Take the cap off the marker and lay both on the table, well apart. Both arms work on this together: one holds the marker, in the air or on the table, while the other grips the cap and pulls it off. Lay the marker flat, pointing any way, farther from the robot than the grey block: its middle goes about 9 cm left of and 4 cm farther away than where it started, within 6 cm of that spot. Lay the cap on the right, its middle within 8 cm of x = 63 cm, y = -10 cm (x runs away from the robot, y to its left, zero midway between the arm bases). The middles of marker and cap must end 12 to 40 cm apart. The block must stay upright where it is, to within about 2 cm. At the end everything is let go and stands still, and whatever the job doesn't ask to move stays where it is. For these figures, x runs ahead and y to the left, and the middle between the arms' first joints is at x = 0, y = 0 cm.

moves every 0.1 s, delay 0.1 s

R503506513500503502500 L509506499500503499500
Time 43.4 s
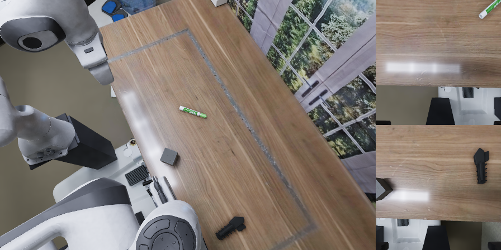C573 R493642236501600500547500412078e391556183 L432643345498600500546501411078e331556292

R506513526500507504500 L517513498500507497500
R509517537499508505500 L523518497500508497500
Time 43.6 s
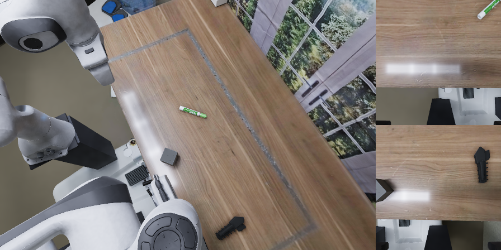C573 R493644240499600500544501410078e395554185 L434645345499600500542500409078e333555293

R508511524499505504500 L515513498500504498500
R506508522500505503500 L514510499500504498500
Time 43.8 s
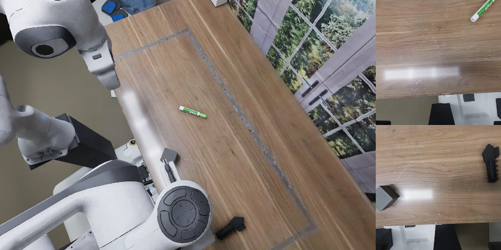C573 R495648247496600499540501408078e402552189 L438649344500600500539500408078e336553296

R506510525501507504500 L517511498500507497500
R507516535500507505500 L523517497500508496500
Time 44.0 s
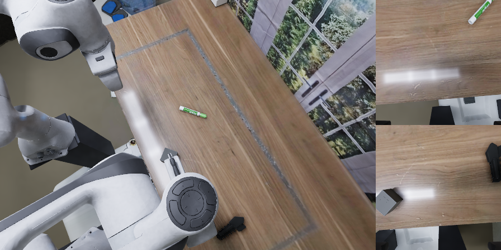C573 R496649251493600500535502406078e407550192 L441650344502600500534500406078e340552298

R507512524499505504500 L516512498499505497500
R507509522500505503500 L514509499499505498500
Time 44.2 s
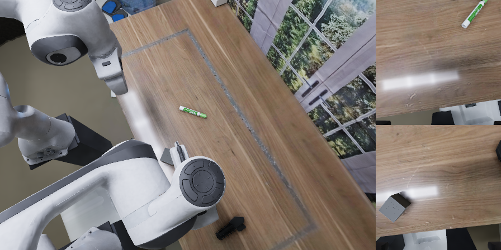C573 R498653258490599500530503405078e414549197 L445654343505600500529498404078e344551300

R506510525500507504500 L516510498500506497500
R507517535500507505500 L523517497500507497500
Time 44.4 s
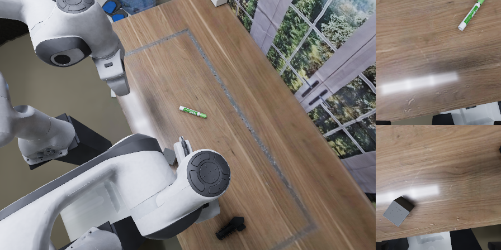C573 R498654261488599500526504404078e418549200 L447655343506600500525498403078e347550302

R507513525499504504500 L516514498500505498500
R506510522500505503500 L515510500499505498500
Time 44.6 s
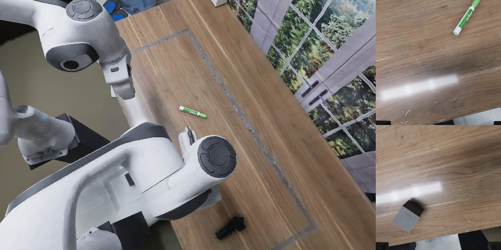C573 R500658268484599500522504402078e425550204 L452659342508600500520498402078e352550304

R506510525500507504500 L516511499500507497500
R507517534500508505500 L521518497500507496500
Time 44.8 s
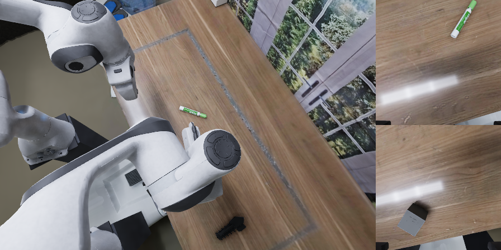C573 R501660274481598501516504401078e430551208 L455662341510599499515498401078e356549306

R507513524500505504500 L516514498500504497500
R506510522500505503468 L515510499499505498468
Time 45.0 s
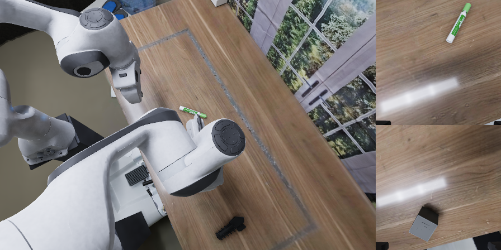C573 R502663278479598502513505401078e434551210 L458665341512599499513498401078e359549308

R506510526500507504468 L516510500499507497468
R507517535499507505483 L522517498500508497483
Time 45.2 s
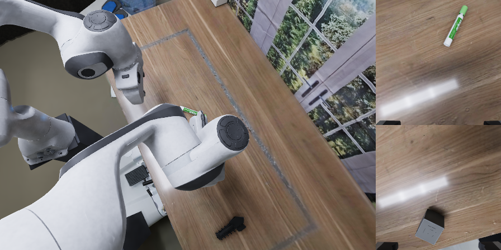C573 R504666284476597503507505400041e440554215 L462667341514599498506497400042e365549310

R507514524499505504505 L515514499500505498500
R506510521500505504505 L514511499500504498500
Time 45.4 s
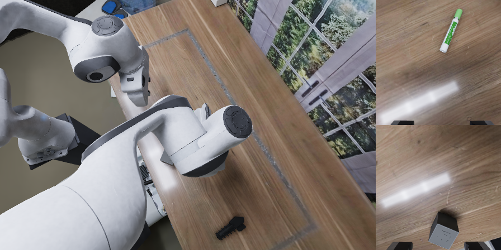C573 R505669288474597503504504400047e443555218 L464670340514599498503497400047e368550311

R505510525500507504500 L516512499500506497500
R507518534500508505500 L521519497500508496500
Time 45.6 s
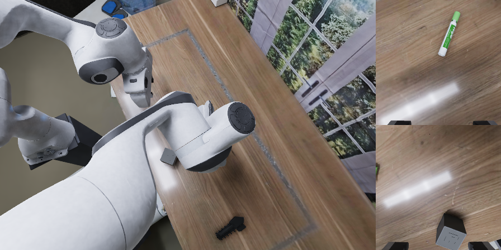C573 R506670293472596505499504400046e447557221 L467671340516599497498498400046e373550312

R506514524500505504500 L516514498499505497500
R506511521500505504500 L514511500499504498500
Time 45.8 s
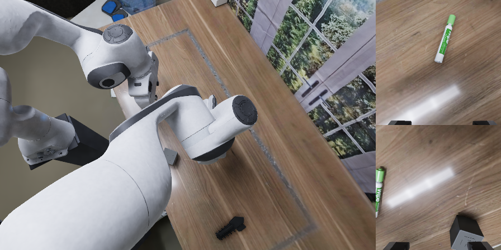C573 R507674299468595506493504400045e452561225 L471676339519598496493497400046e378552313

R506511524500506504500 L515511500500507497500
R507518534500507505500 L521519498500508497500
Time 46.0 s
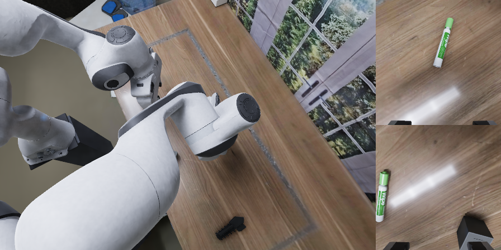C573 R508675303467594507490504401045e455563227 L473677339520598495489498401046e382553314

R506515524500505504500 L515515497500505498500
R506511521500505504500 L514512498500504498500
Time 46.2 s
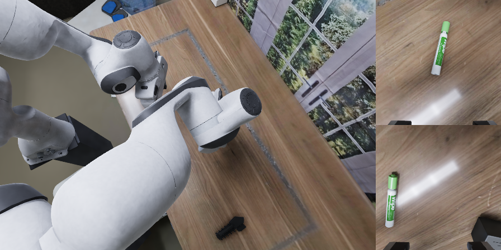C573 R510680309464593508486503401045e458567231 L477681338521598494485498401046e386554314

R506512524499507504500 L515512499500506496500
R507518532500507505500 L519519498500507496500
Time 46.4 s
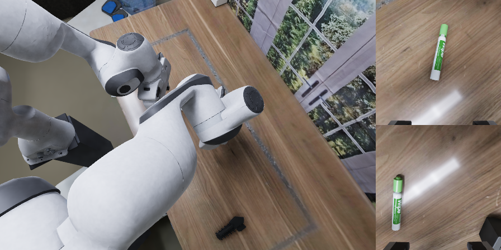C573 R511681313462592510480502402045e462570234 L479683338523597494480498402046e390556315

R506516524500505504500 L514516499500505498500
R505509517500504503500 L511509500500504498500
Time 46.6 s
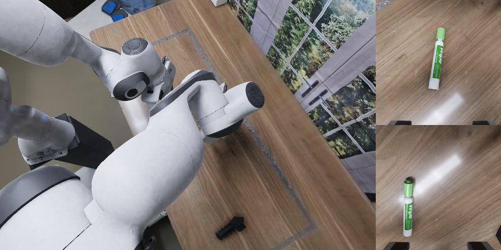C573 R512686319460591511476502403045e464574237 L483687337524597493476499403046e394558316

R504506514500504503500 L509506500500504498500
R503510516500504503500 L509510499500503498500
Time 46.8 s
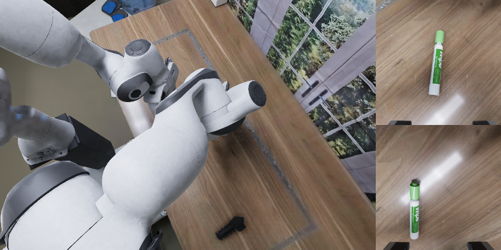C573 R513686321459590512473501404045e466577238 L484688338525596492473499404046e397559317

R503511513500503502500 L509510499500503499500
R502506510500502501500 L507506500
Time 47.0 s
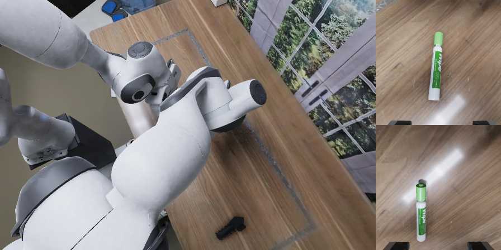C573 R513689324458590513471501404045e468580240 L486690337526596492471500404046e399560318

R501503509500502501500 L505504501499502499500
R501504508500502502500 L504505500
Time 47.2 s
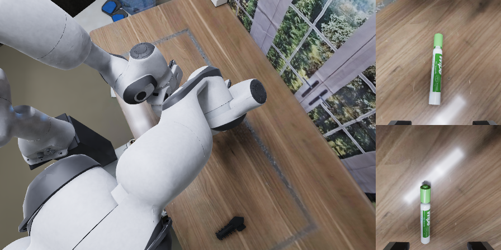C573 R514690326457589514470500405045e468581241 L487691337526596491469499405046e400561319

R502505507 L504505500500501499500
R502505507500501502500 L505505500500501499500
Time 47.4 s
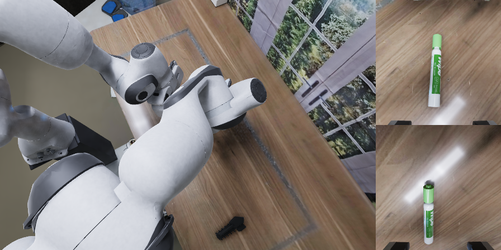C573 R514691327456589514469500405045e469583242 L487692337527596491469500405046e401562319

R501504507500502501500 L505504499500502499500
R501503505 L503503500
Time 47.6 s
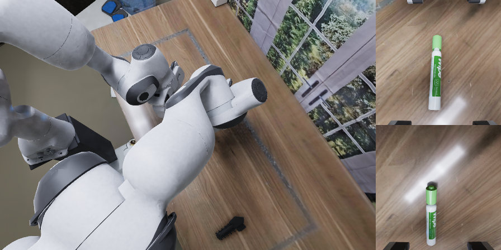C573 R514691328456589515468500405045e470584242 L488692337527596490467500405046e402562320

R500501503 L502502501
R500501501
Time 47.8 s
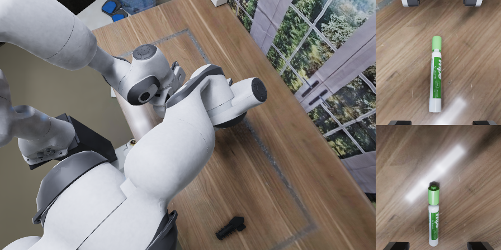C573 R514692328456589515467500405045e470584243 L488693337527596490467500406046e402562320

hold
hold
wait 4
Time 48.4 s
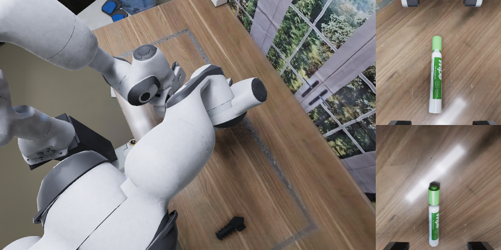C573 R514692328456589515467500405045e470584243 L488693337527596490467500406046e403563320

hold
R500513502 L504513501
R500527503 L509526501
R501535504500501500500 L512533501500501500500
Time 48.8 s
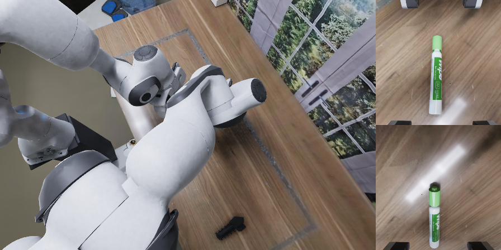C573 R514697329456589515467500406045e471587244 L490698337527596490467500406046e406566322

R501529503 L511526501
R501517502 L508516500
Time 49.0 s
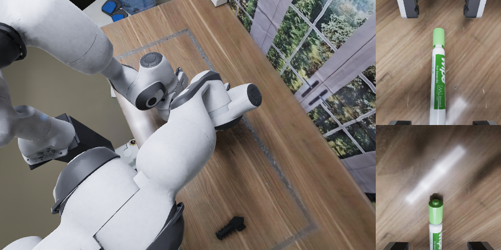C573 R514704329456588515466500406045e473591246 L492704337527596490466500406046e411570324

R500513501 L505513500
R501513500 L504513499
